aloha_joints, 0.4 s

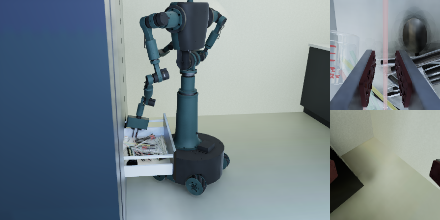R joints 119 -88 73 75 -9 -52 -157, 668 -418 459, 81 -3 -59, -4 -100 1, 86. L joints -78 -95 127 -51 35 47 -20, 300 324 45, 17 17 -97, -64 -73 -24, 17. Base. Camera -980 1770 943, 54 -77 -34, -82 -57 0
[-1.353, -1.650, 2.219, -0.891, 0.615, 0.817, -0.345, 0.20, 2.081, -1.538, 1.274, 1.310, -0.161, -0.904, -2.741, 1.00, 0.000, 0.000, 0.000]

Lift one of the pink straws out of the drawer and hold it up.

[-1.364, -1.653, 2.219, -0.860, 0.620, 0.796, -0.360, 0.19, 2.081, -1.538, 1.274, 1.310, -0.161, -0.904, -2.741, 1.00, 0.000, 0.000, 0.000]
